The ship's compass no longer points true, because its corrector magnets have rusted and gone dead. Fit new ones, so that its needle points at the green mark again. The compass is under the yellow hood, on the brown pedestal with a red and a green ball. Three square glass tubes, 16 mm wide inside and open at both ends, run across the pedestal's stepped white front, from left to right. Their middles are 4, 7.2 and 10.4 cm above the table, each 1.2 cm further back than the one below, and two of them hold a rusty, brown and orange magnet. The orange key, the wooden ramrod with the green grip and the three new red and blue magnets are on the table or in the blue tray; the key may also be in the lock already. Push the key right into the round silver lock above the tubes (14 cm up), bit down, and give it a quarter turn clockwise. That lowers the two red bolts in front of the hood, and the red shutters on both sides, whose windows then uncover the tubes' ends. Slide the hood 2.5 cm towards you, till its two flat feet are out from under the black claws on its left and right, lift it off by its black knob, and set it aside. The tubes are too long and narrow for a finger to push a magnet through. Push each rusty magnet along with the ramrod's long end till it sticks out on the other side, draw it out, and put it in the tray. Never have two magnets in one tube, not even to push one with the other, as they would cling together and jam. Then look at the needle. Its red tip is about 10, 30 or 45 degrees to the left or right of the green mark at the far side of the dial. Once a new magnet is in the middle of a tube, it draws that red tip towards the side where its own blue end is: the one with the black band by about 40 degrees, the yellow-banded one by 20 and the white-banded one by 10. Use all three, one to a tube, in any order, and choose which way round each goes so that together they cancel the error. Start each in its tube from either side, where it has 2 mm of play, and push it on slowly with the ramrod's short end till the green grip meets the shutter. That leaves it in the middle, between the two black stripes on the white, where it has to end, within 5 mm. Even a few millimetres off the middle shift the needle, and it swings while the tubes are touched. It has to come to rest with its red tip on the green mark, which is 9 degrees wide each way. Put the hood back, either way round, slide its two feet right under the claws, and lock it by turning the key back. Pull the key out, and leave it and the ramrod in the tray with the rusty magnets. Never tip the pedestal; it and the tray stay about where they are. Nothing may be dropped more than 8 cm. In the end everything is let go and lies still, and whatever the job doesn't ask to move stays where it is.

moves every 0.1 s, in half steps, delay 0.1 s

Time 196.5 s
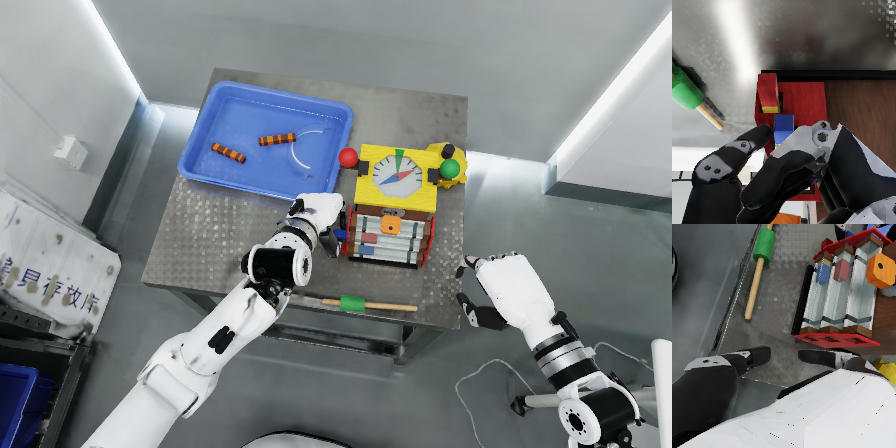C566 R545667298449580532489457590022e583668193 L499681326570571490514500599019e437671262

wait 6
R475488509503492490500 L490474503
R447474515507482481500 L479450503502500498500
R418456527516472468500 L442432512515506494500
R400450535522466461500 L411436516523514491500
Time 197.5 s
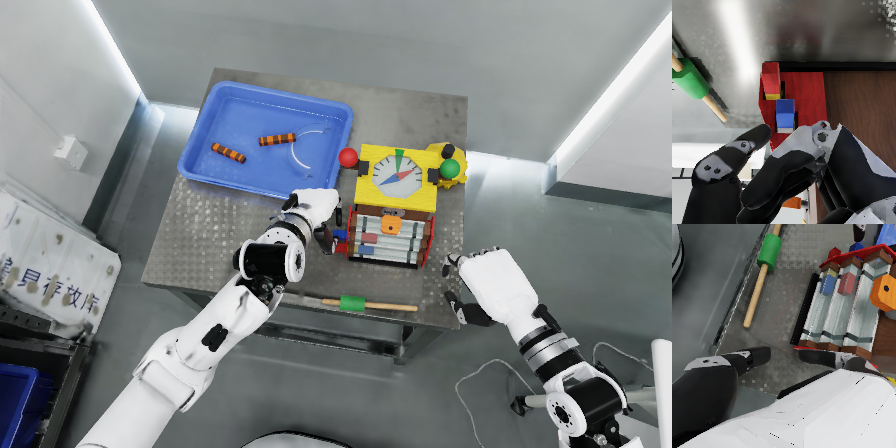C566 R536667300457586528473458587023e583667201 L495673326571570490517497599019e432670264

R388462537524462459500 L390446519526514489500
R387474541526462459500 L389452515526514489500
R383492541524462459500 L387452515528514490500
R383498541523462461500 L387454515528516490500
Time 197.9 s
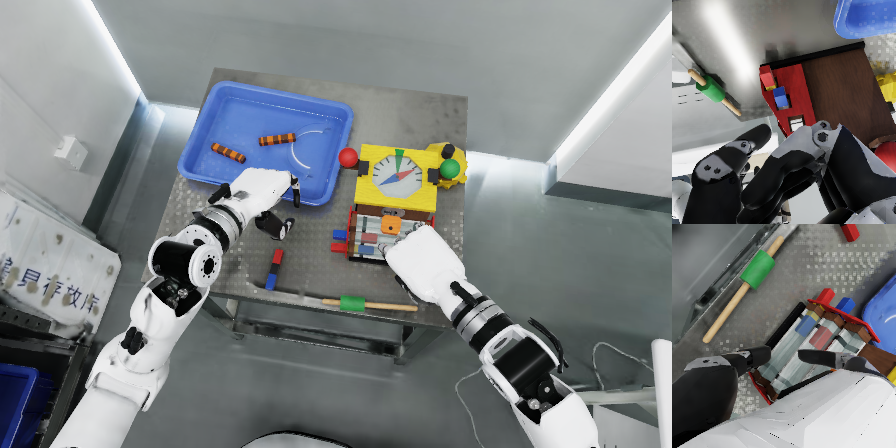C566 R514666306478592531439462569023e578664219 L474661329575565494528476593019e414673261

R381504540522462461500 L395458514523514491500
R380508540522462461500 L401460515521512491500
R380514538522462461500 L426470510517508492500
R382522534519464462500 L442480508513504496500
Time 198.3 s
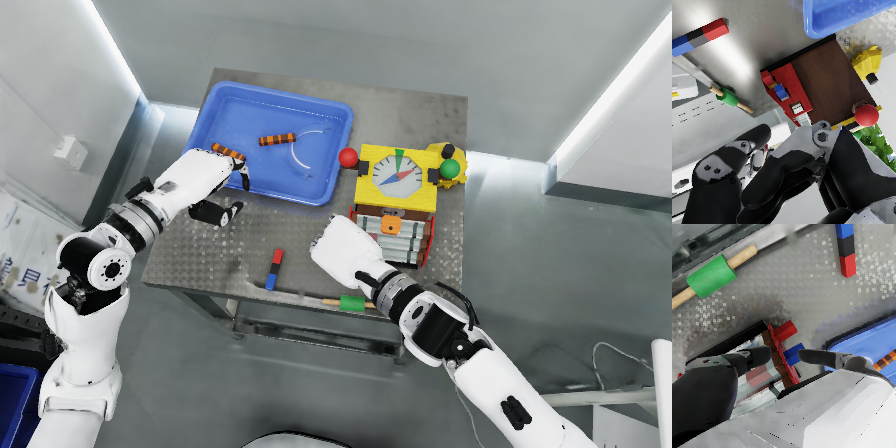C566 R492672313497592540414477545023e566661236 L456652332579561497534460585019e401674256

R391540532517466466500 L471494502
R397550530516468468500 L488500502
R416554523512474473500
R429548517509480481500
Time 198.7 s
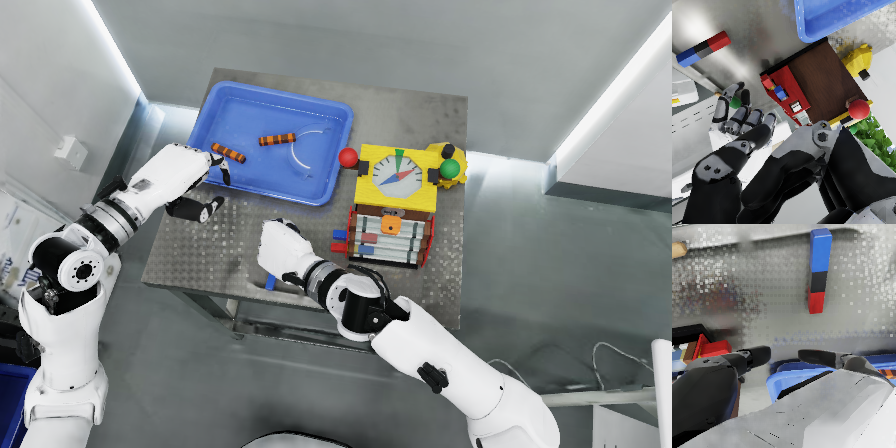C566 R474684319509587549403496524023e554658246 L453651332579561497535457583019e398675255

R460542509505490491500e479484517
R480540501e499490508
R501514508
R505504507
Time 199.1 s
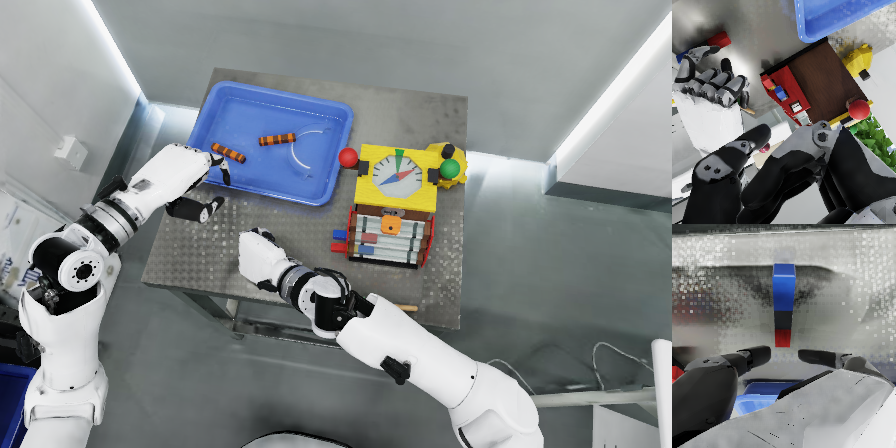C566 R469692320510585552402500519023e549657249 L453652332579561497535457583019e398675255

hold
hold
R502502502
R502504502502504500500
R502506500500506500500
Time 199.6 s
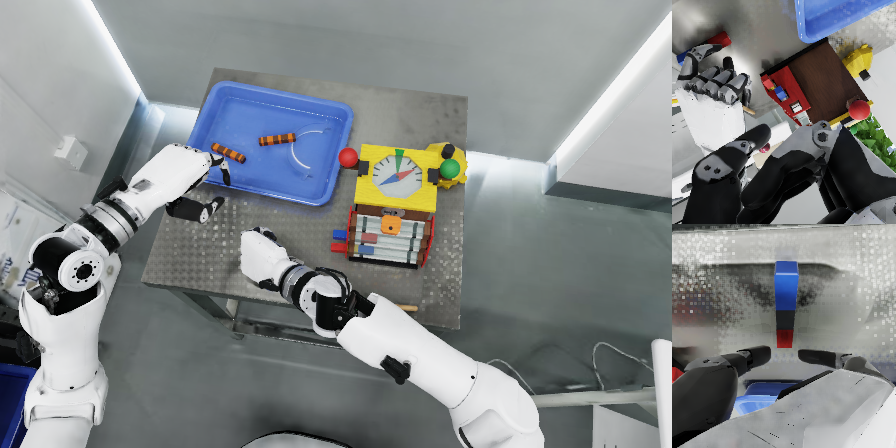C566 R469692320511585552402500521023e549657249 L453652332579561497535457583019e398675255

R500510498500506500500
R496510497500506500500
R497512495e498500502
R497508495e502496502
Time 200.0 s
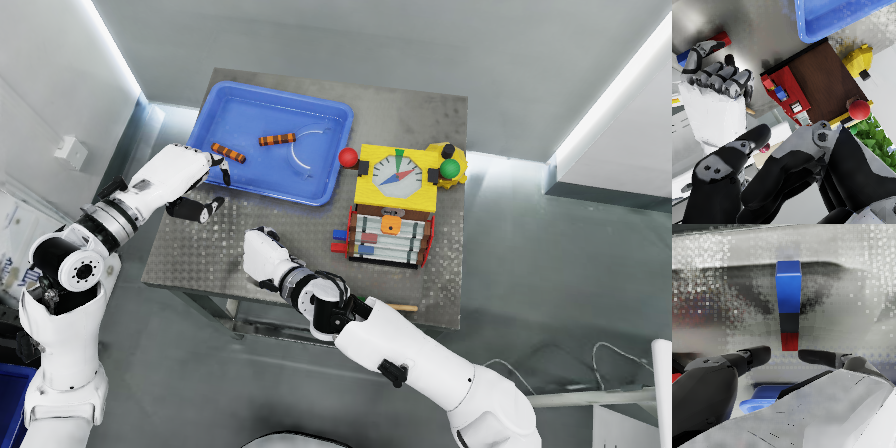C566 R469695320513585551403500525023e549658248 L453652332579561497535457583019e398675255

R498502500
R500504502
R500510500
R500508500
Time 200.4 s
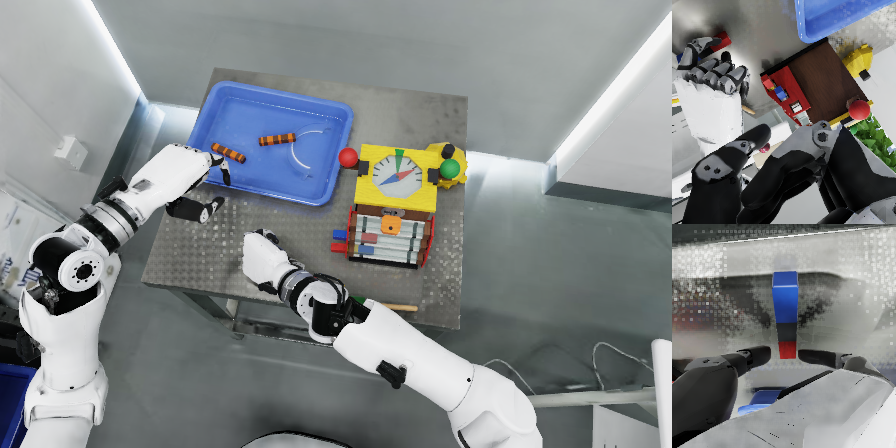C566 R469695320513585552403500524023e549658248 L453652332579561497535457583019e398675255

R500510500
R500510500
R498514498
R498510500
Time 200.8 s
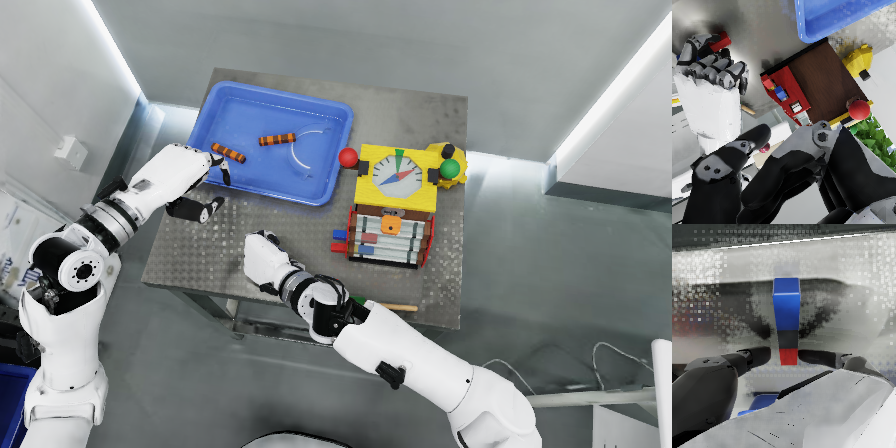C566 R470697320513585552403500524023e549659248 L453652332579561497535457583019e398675255

R498510500
R498510500
R500500500
R500500500
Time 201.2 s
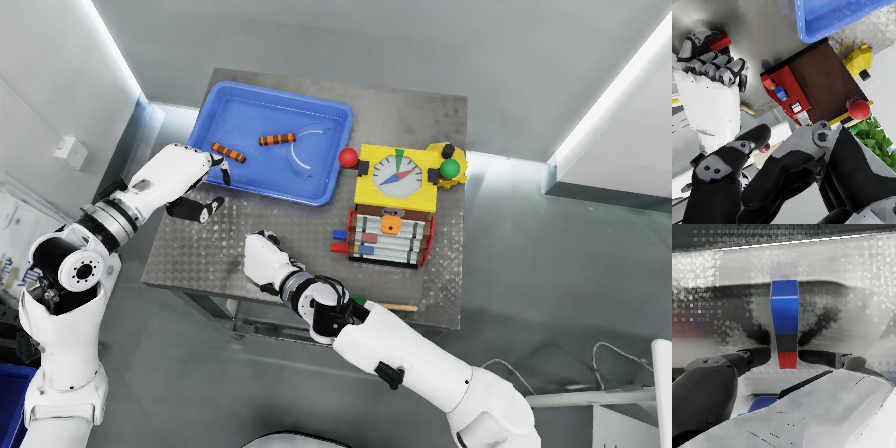C566 R469698321513584552403499524023e549659248 L453652332579561497535457583019e398675255

hold
hold
hold
R500502500500500500475
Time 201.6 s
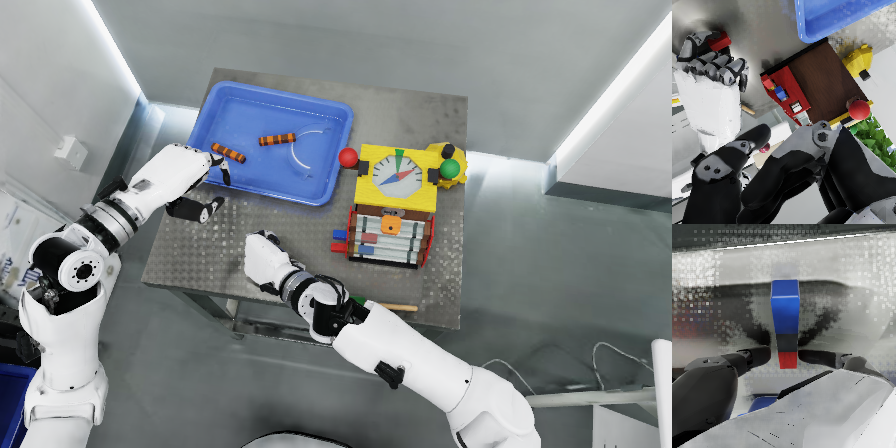C566 R469698321513585552403500524023e549659248 L453652332579561497535457583019e398675255

R500500500500500500474
R498500500500500500492
R498500500502500500492
R498500500502500500492
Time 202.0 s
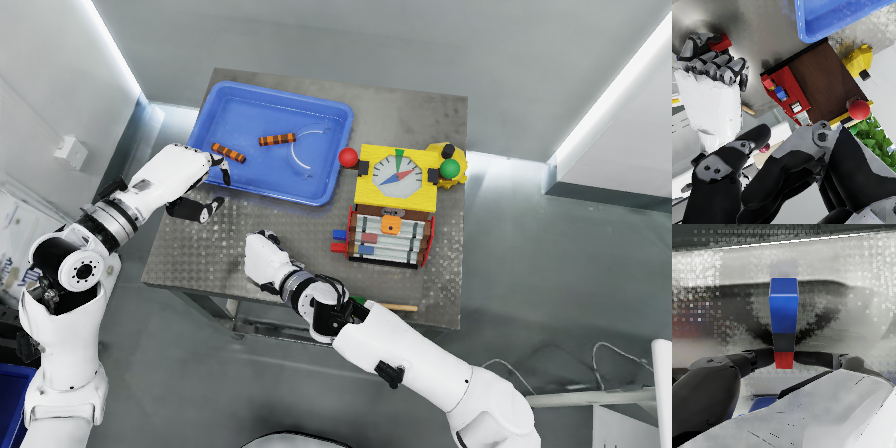C566 R470698321513584552403500525014e549659248 L453652332579561497535457583019e398675255

hold
hold
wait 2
R500468498
R500438498
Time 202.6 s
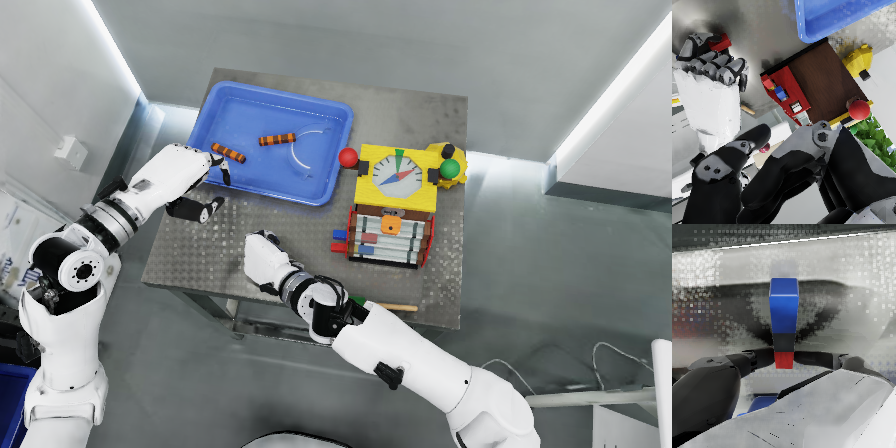C566 R469697320513585552403500525014e549659248 L453652332579561497535457583020e398675255

R509432505485516510492
R521452507467532518492
R521470507461538523492 L511506479513496508500
R520476505461538523492 L524512457524492515500
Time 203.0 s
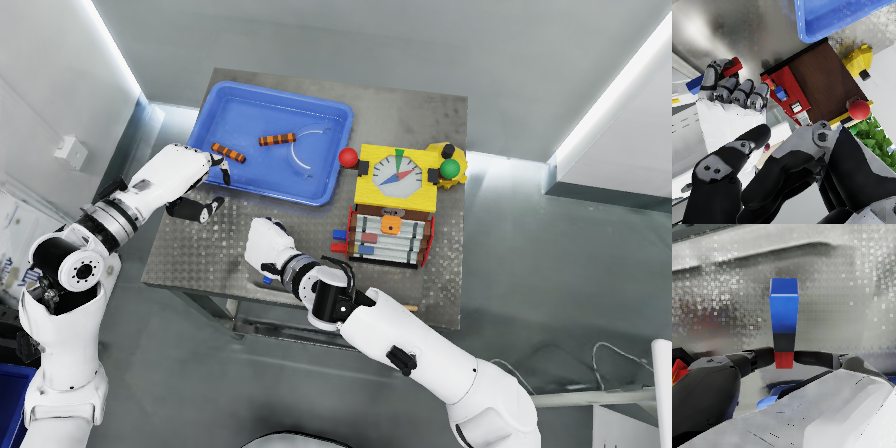C566 R472688320512593535408497539013e548656250 L453652332579562500535456583020e398676253

R520480505459538523492 L546524426537492523505
R520478505459538523492 L554528412547490527505
R520478505463536521492 L549530418537494521505
R518480502465534519492 L539526435524496515500
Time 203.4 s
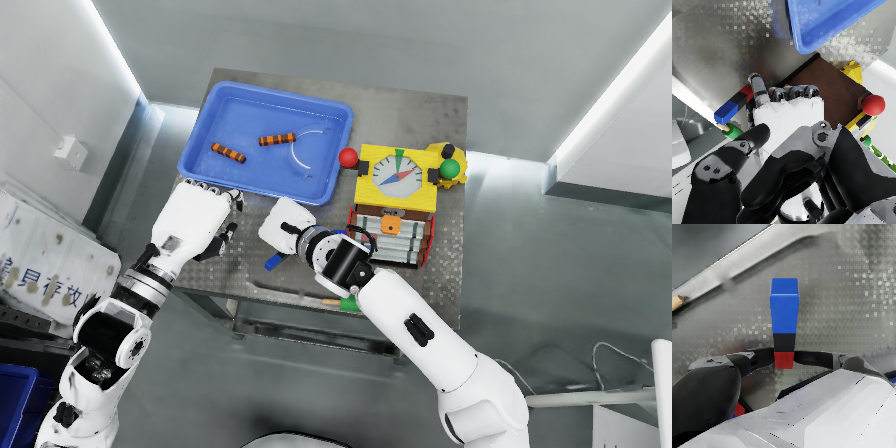C566 R478683321499600501425499566014e545655252 L461655317566570527537438569021e399685239

R512484502472526514492 L531520450522496515500
R508486503480518511492 L533518448522496513500
R502490502491508507492 L531518450522496513500
R501494504 L531518452520496513500
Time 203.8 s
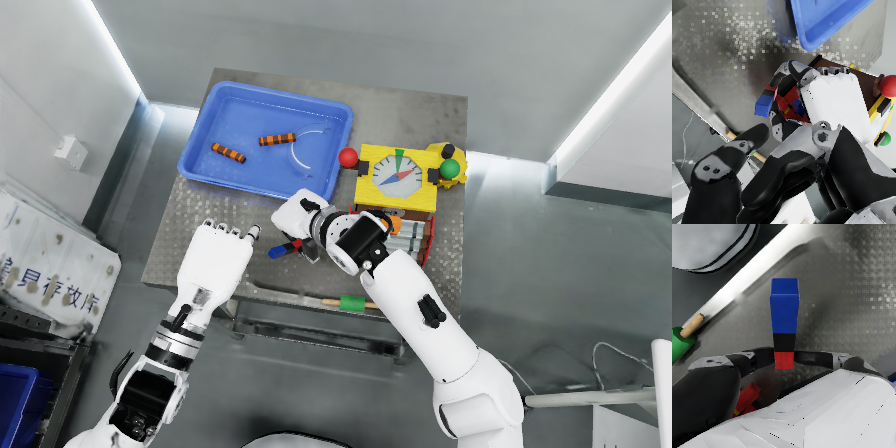C566 R480682321490599486435504576014e543653253 L466658308556570543541431559022e402690226

R498496502e507486505 L529518453520496513500
R498496502e509486505 L531518454520496513500
R505492505 L529528466520496513500
R505492505 L529534478520496513500
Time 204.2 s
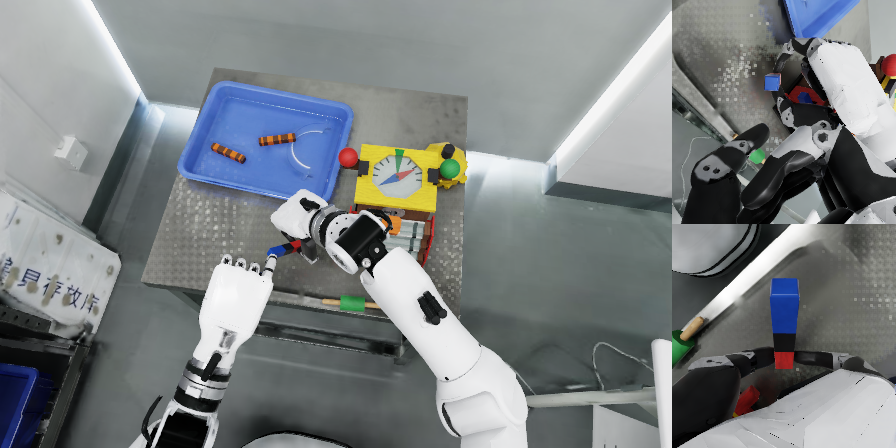C566 R479682320490598486435504576014e544652254 L470660301548567556545426550022e404692216

L517540510511498510500
L507540539
L495528552
L496520546e503500521
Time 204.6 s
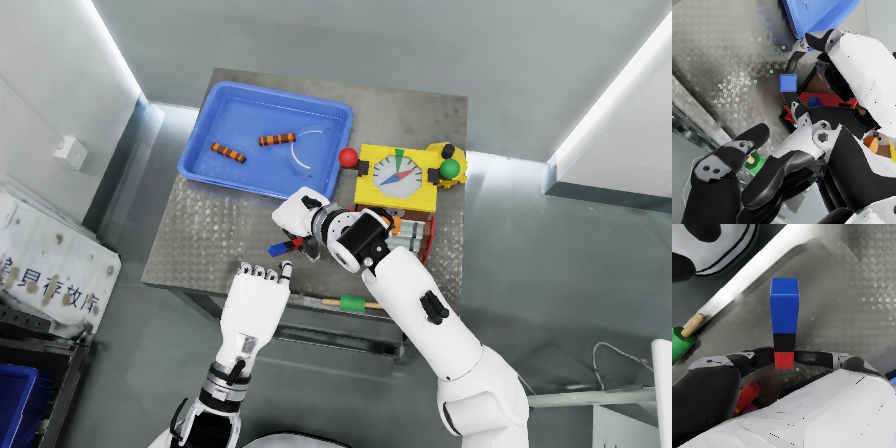C566 R480681321490599486435504576014e544652254 L473668306545566561548425546022e404692214

L497508526e505500507
L499502510
hold
hold
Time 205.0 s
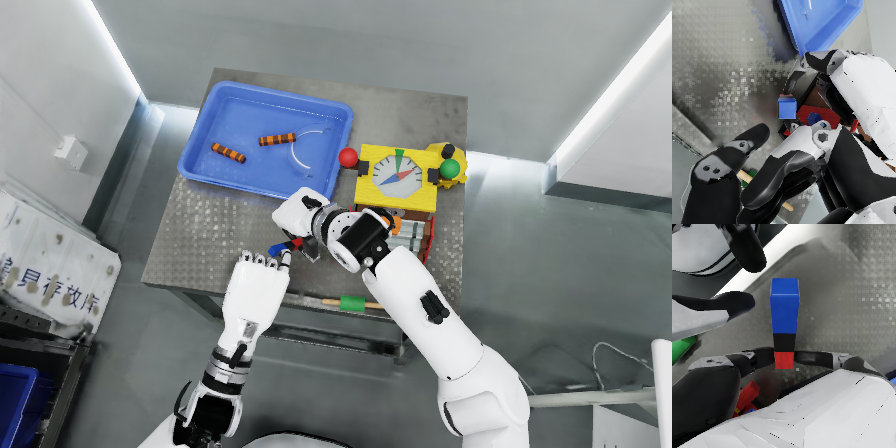C566 R480681321490599486435504576014e544652254 L472670309544566561548425546022e404692216

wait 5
L500506512
L500512526
L498514530
L496514528
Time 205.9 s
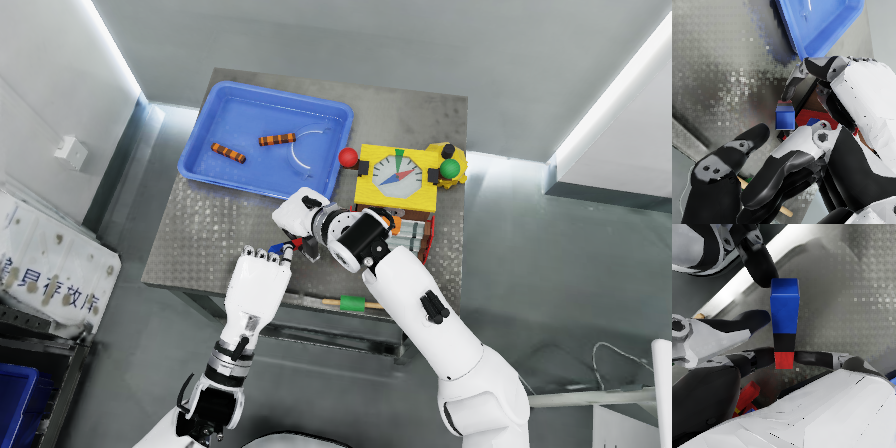C566 R480681321490599486435504576014e544652254 L473671313545566561548425546022e404692217

L498508516
L497502506
L498500500500500502475
L498500500500500502475
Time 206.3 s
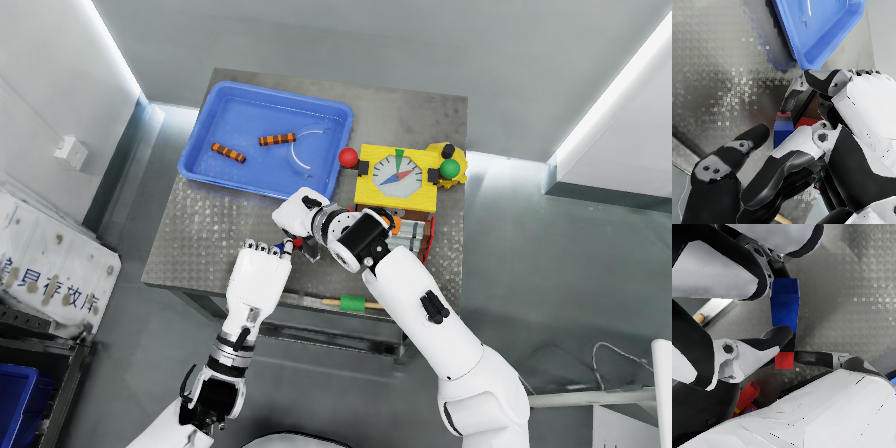C566 R480681321490599486435504576014e544652254 L473673315544566561548425546014e404692219

L500500500500500502491
L500500500500500500491
L500500500500500500491
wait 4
R500500500500500500519
R500500500500500500519
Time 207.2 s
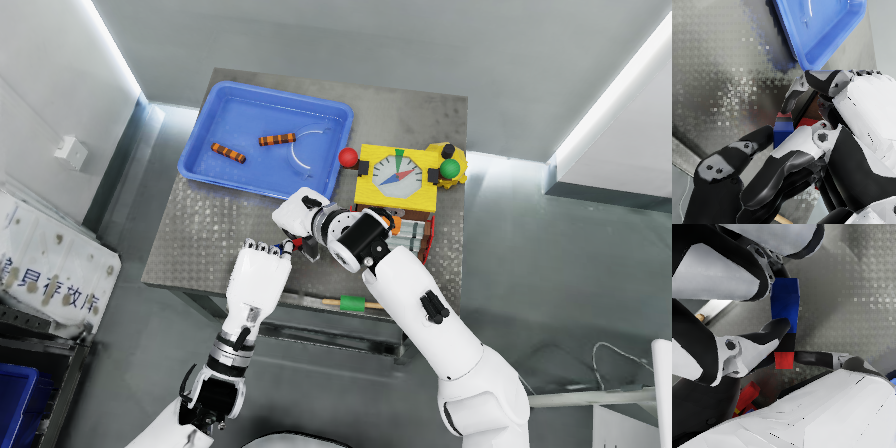C566 R480681321490599486435504576014e544652254 L473673315544566561549426546014e404692219

R500500500500500498514
hold
hold
hold
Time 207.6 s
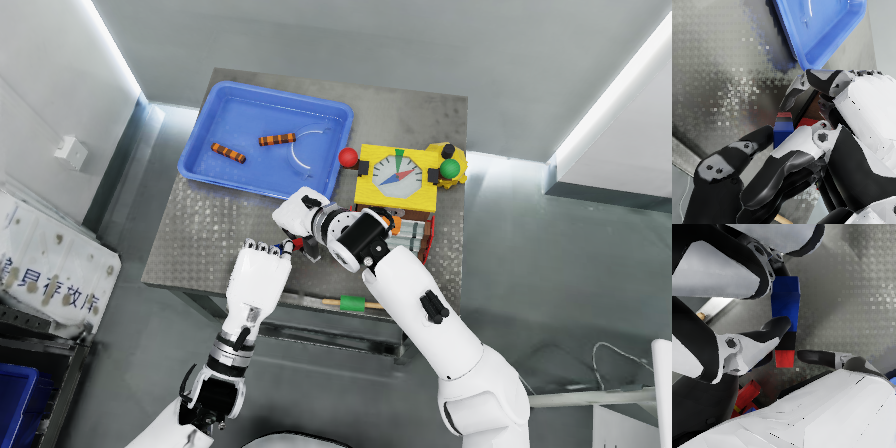C566 R480681321491599486435504576021e544651254 L473673315544566561549426546014e404692219

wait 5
R496470499
R494440499
R502426500
R516434498
R553438495 L503478506487500490492
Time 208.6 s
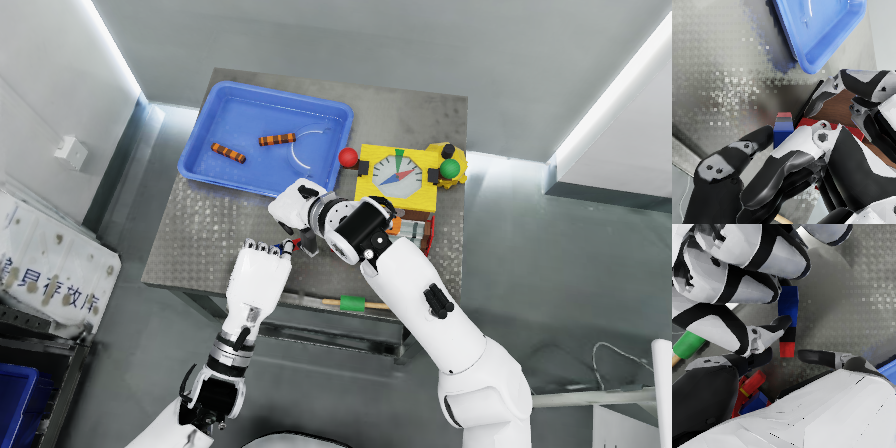C566 R480672320491599486435505576021e545647256 L473673315544566561549426546013e405692220

R584436493 L506458513474502480492
R606434492 L509434521466502469492
R612434491 L511432524457502462492
R592446494 L513444526455504460492
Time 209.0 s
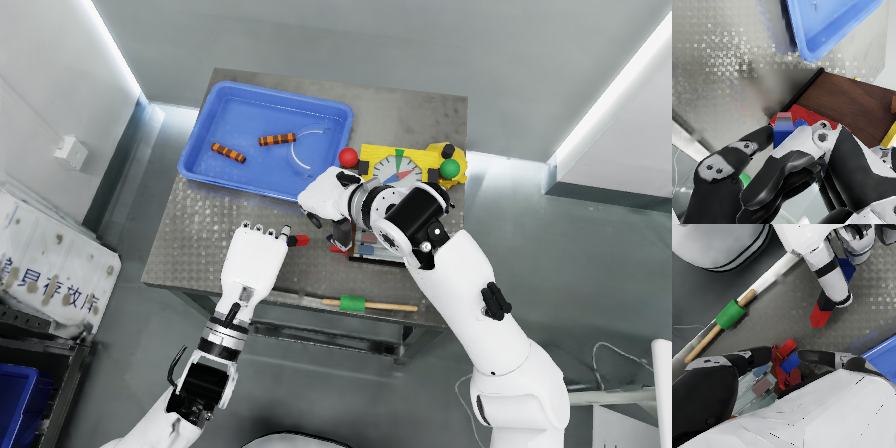C566 R497657317490598485434505575021e555641254 L474666318558571540536433565013e412691228

R569460495 L512460528457504460492
R535480497e534474490 L510478530455502460492
R514492500e525478493 L510486530453502459492
R508494503 L510492530453502461492e514470562
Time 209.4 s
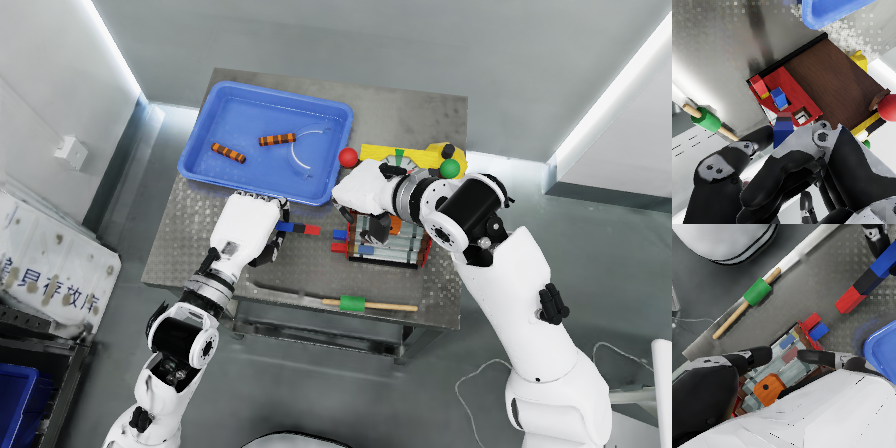C566 R505653317491599486435505576021e561637252 L477662323578561515522451585013e422687241

R504494503 L510496530453502461492e502468561
L508508531454502464492
L508518529453502461492
L511542526454502464492
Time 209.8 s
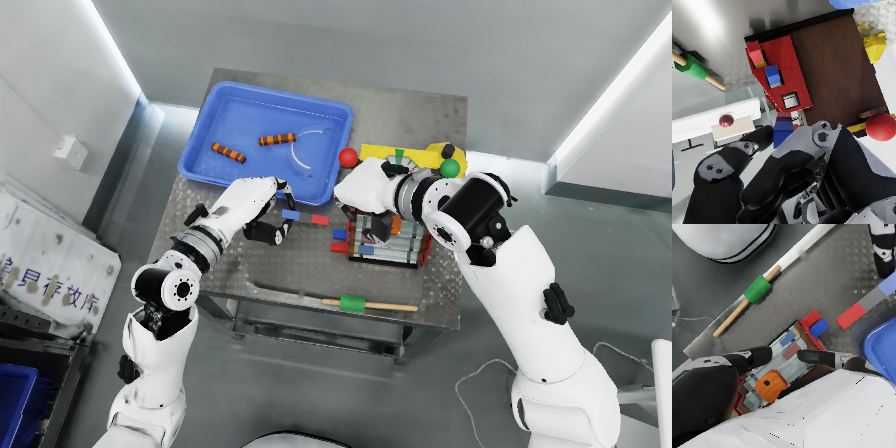C566 R506652317491599486435505576021e563635252 L479664328592539495514479597013e425683250

Re513488496 L509558525458502466492e495496505
Re513486496 L520548513471502478492e489498505
R506494503 L523530507483500490492
L522512499493502495492
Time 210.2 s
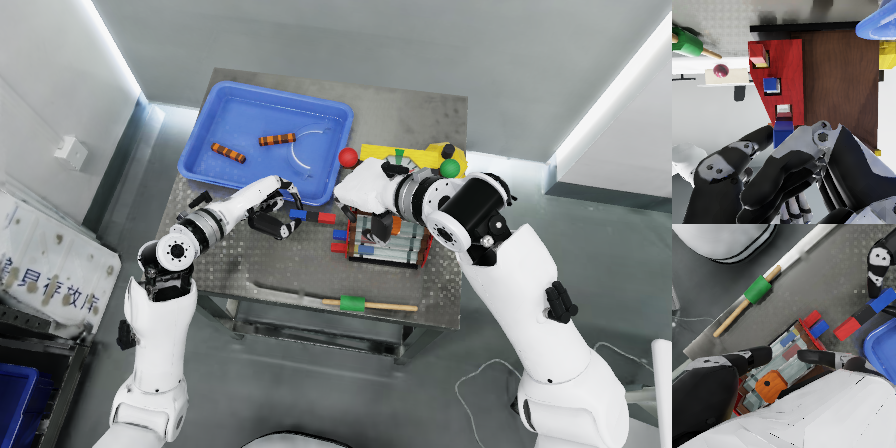C566 R506652317491599486435504576021e564634252 L482672331597522488513496599013e426682251

L510502499
hold
hold
hold
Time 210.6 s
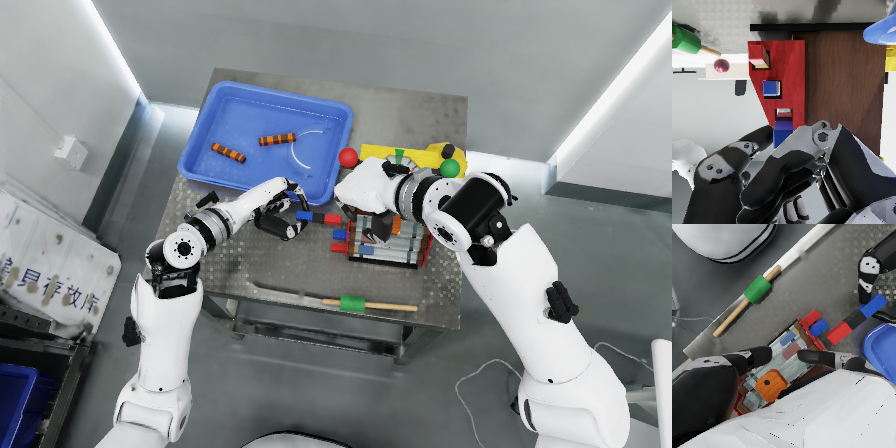C566 R506652317491599486435504576021e564634252 L484673331597520487513498599013e427682251

hold
hold
L506500501500502502492
L510498501499504504492
L510496501499504506492
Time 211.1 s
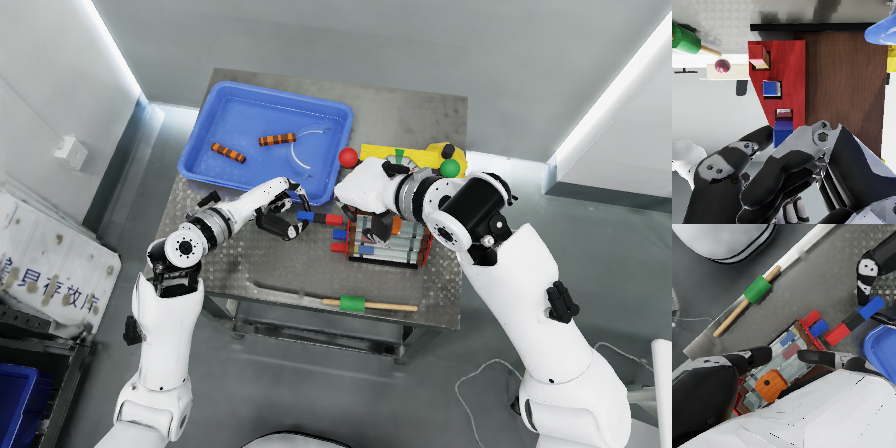C566 R506652317491599486435504576021e564634252 L485673331597521486515499599013e426681252

L510496501499502506492e481486520
L512498502e480490515
L510500501
L510500499
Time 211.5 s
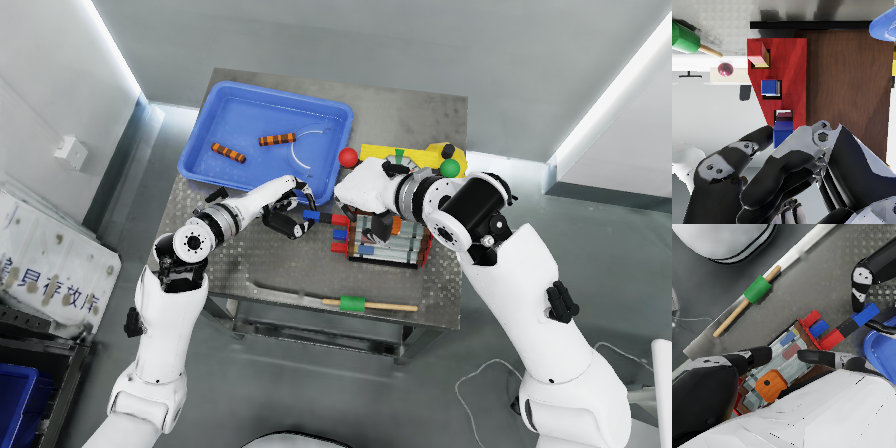C566 R506652317491599486435504576021e564634252 L487673331596524485516500599013e425680255

L512500500
L514500500
L512500500
L512498500e495496505
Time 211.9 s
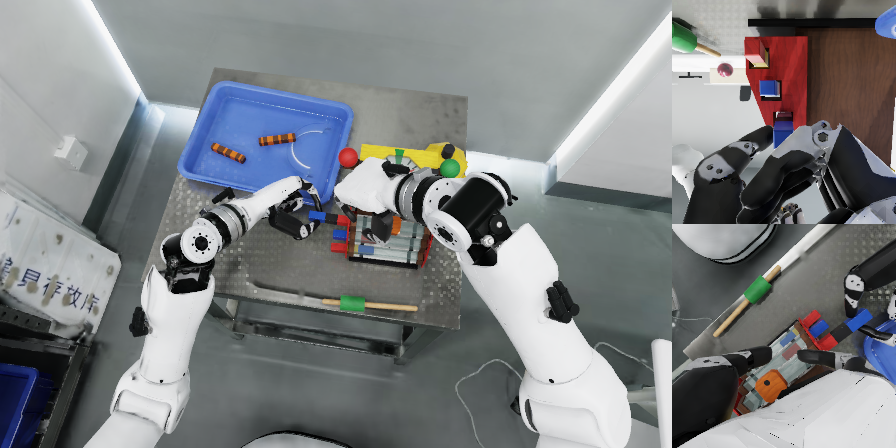C566 R506652317491599486435504576021e564634252 L490673330596524485516500599013e426680255

L514500498e495496505
L500500500
L500500500
hold
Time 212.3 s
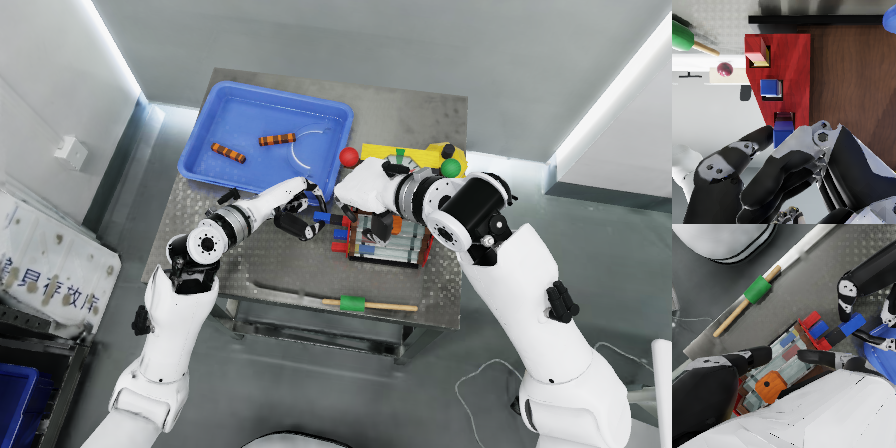C566 R506652317491599486435504576021e564634252 L491673330596524485516500599013e425679255

hold
hold
hold
L496498501500502498492
L494498503
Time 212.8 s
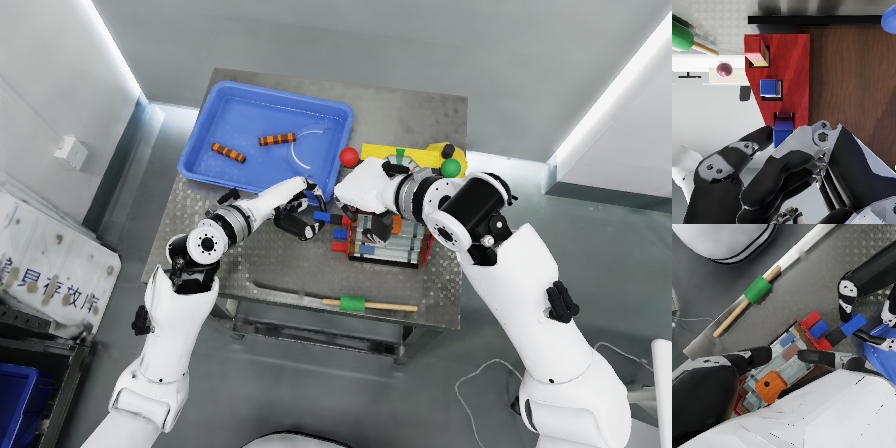C566 R506652317491599486435504576021e564634252 L492672330596523484516500599013e425679255

L500500502
L508500501498502498492
L508498499
L510498499
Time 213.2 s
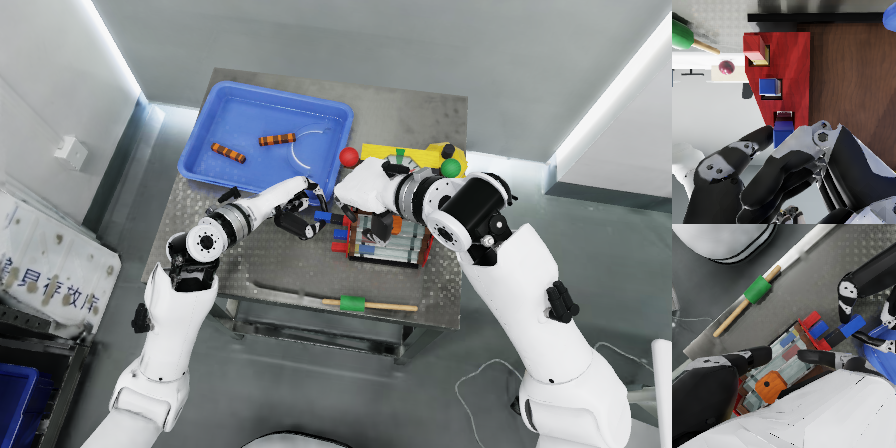C566 R506652317491599486435504576021e564634252 L492672330596522483518500598013e426679256

L512498500
L512500498
L506500499e494498503
Le490498503
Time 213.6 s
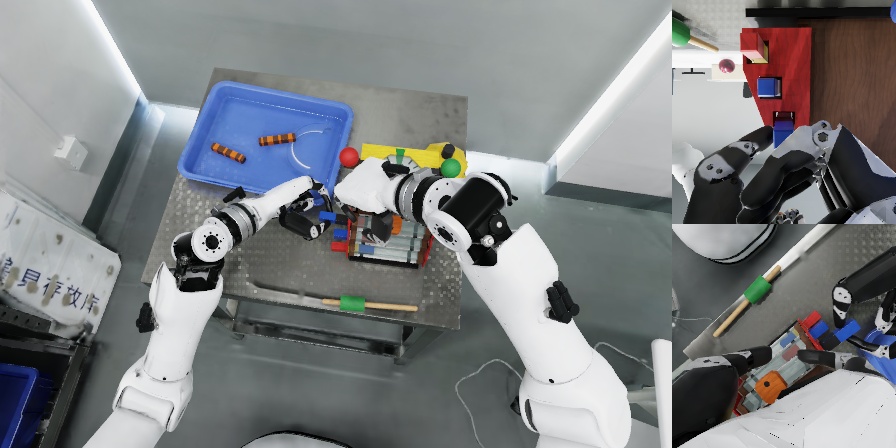C566 R506652317491599486435504576021e564634252 L494672330596522483518500598013e427679256

hold
hold
L510500499
L523500497
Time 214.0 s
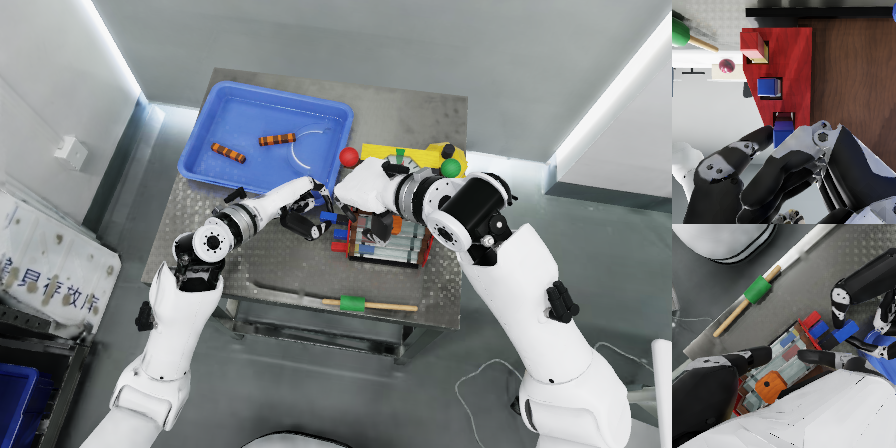C566 R506652317491599486435504576021e564634252 L495672330596522483517500598013e427679256

L531500496
L529500496
L517500496500500500518
L506500499502500500518
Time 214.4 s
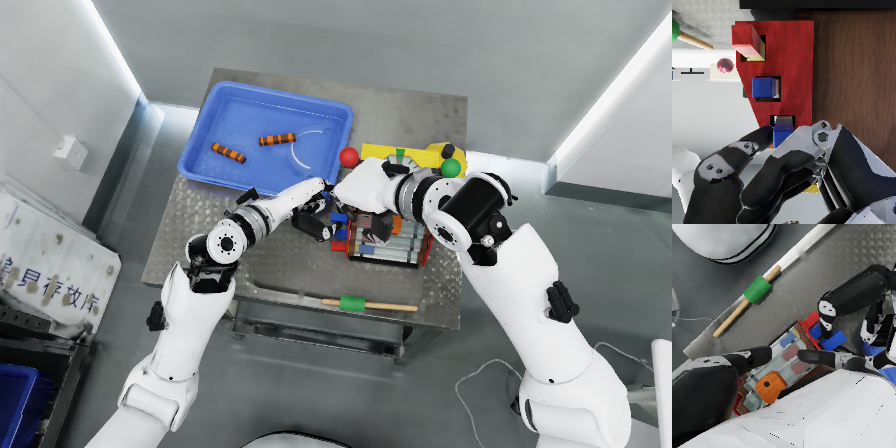C566 R506652317491599486435504576021e564634252 L499672329596522483518500598013e429678256

L502500500500500500513
hold
hold
hold
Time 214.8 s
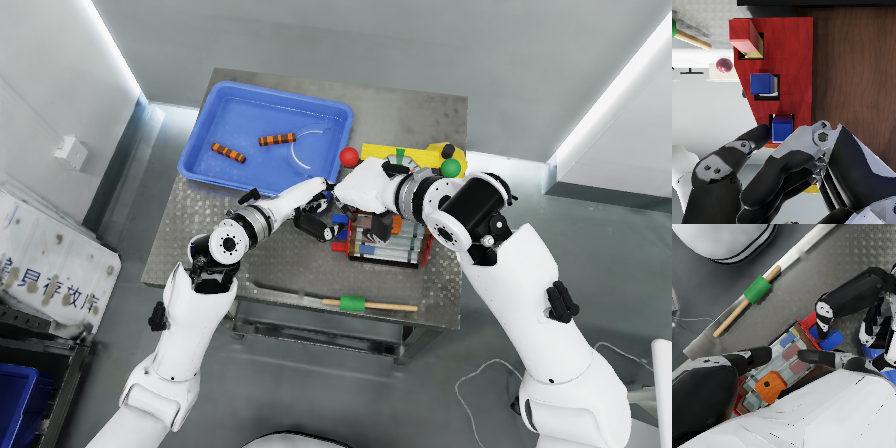C566 R506652317491599486435504576021e564634252 L500672329596522483517500598019e429678257

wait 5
R502484482498514498509 L486478502
R503470464497528495509 L471454504
R503492464500530498510 L442456512
R502522470501526504507 L419474515
R504546468499526506508e534522472 L425492514
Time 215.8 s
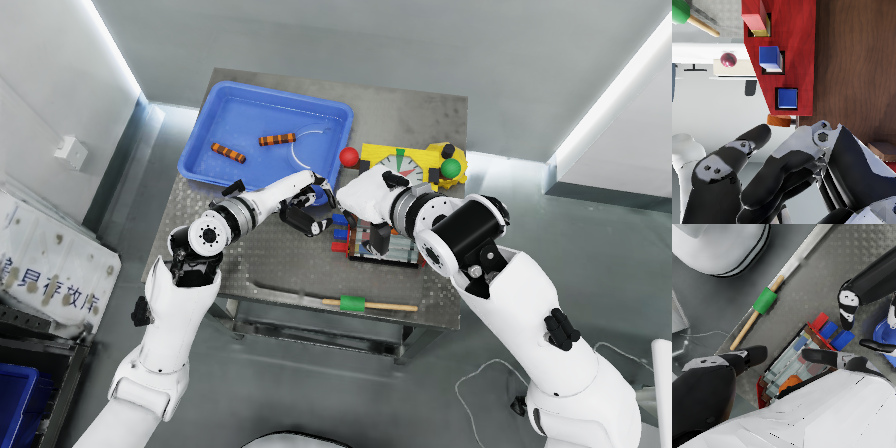C566 R506649311489599488449505586029e566634250 L493666330596522482518501598019e425676259

R507548467497528506506e534518470 L444500511
R512564457500538512506 L473500504
R509592447501546520505 L488500502
R505598450495538520500
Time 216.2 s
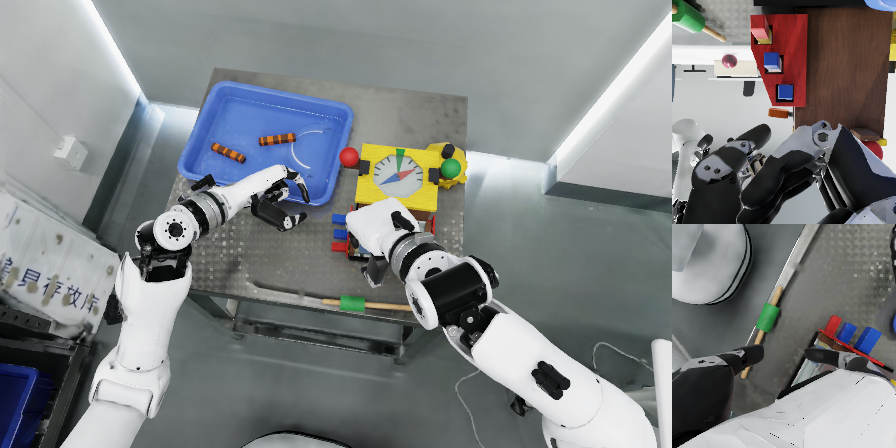C566 R506659305478597493472500596034e572640244 L484666332596522483518500598019e419676259

R504578468496528516500 Le513504496
R502560482498524514500 Le513504496
R503560480498524514500
R502566484498524516500e478584453
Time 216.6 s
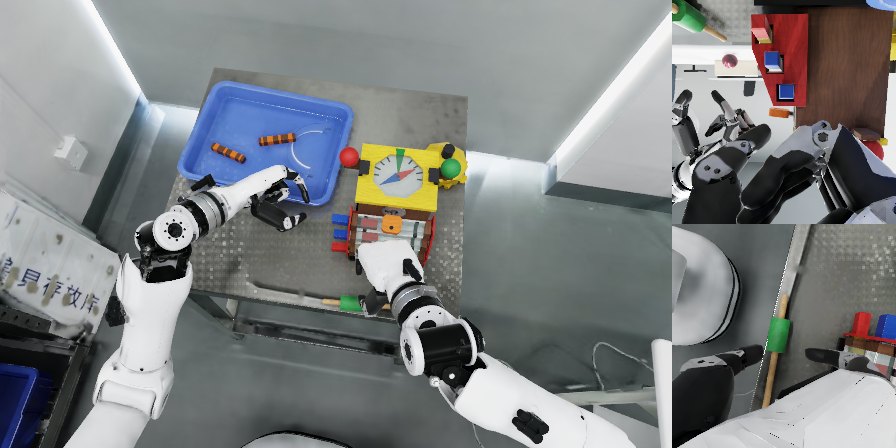C566 R507674299465594500495498600035e574655234 L484666331596522483518500598019e420676259

R500574488498524518500e467598445
R488582482492514513500
R490568485493504505500
R499534496e479536477
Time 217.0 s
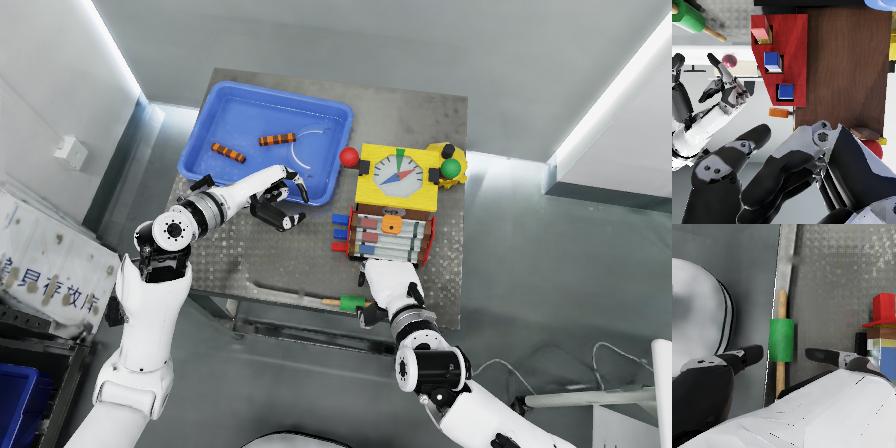C566 R507686298458591504506499600035e570667227 L483666332596522483518500598019e420676259

R499516496e484524488
R494508497
R496506497
hold
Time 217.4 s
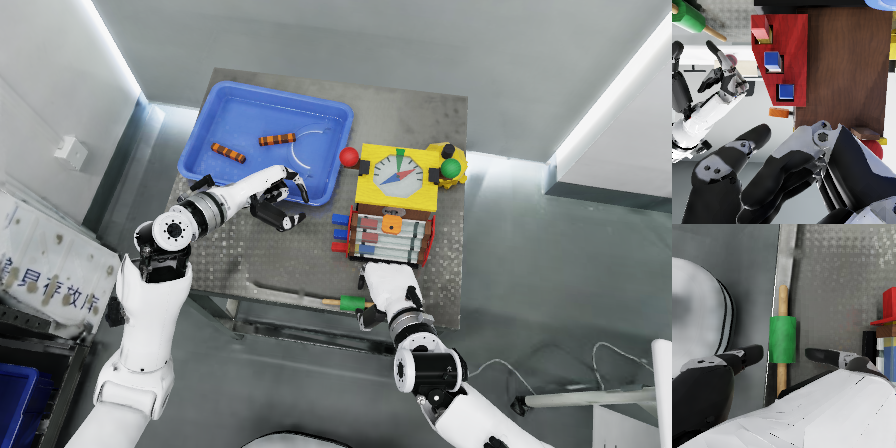C566 R507688298458591503506499600035e568670224 L483666332596522483518500598019e420676259

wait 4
R500512500
R500526500
R500530498e475536474
R499526496e469540474
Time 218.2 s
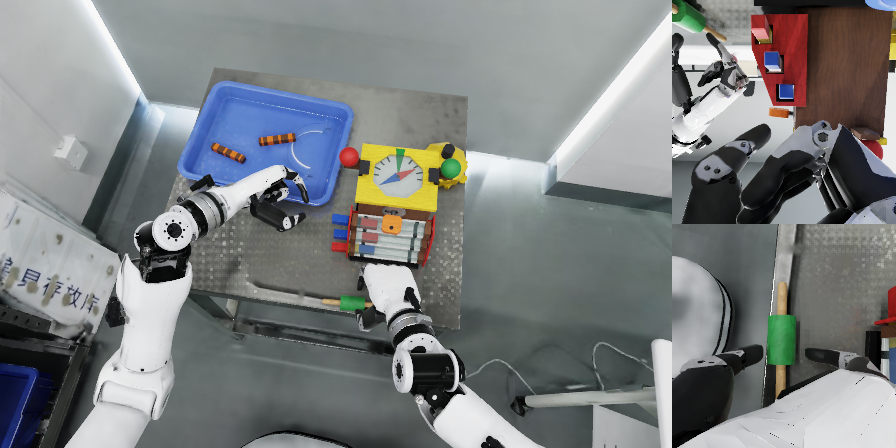C566 R508691299459591504507498600035e567672222 L483666332596522483518500598020e420676259

R491530493
R493526495
R498514498
R498504498e489512490
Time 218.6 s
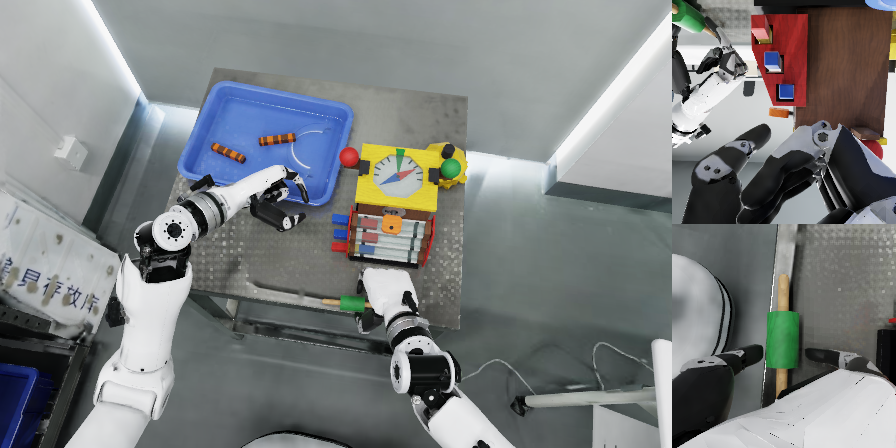C566 R507695298458591503506500600035e563677219 L483666332596522483518500598020e420676259

R500500500500500502461e489510494
R496502499500498502461
R498502498500500500480
R500502498500500500480
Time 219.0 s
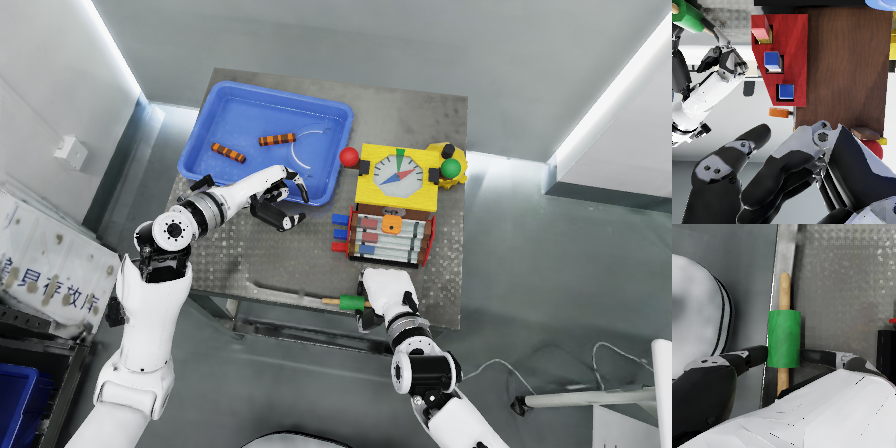C566 R507695298458591504506499600025e562678219 L483666332596522483518500598020e420676259

R500502498498500500480
hold
hold
hold
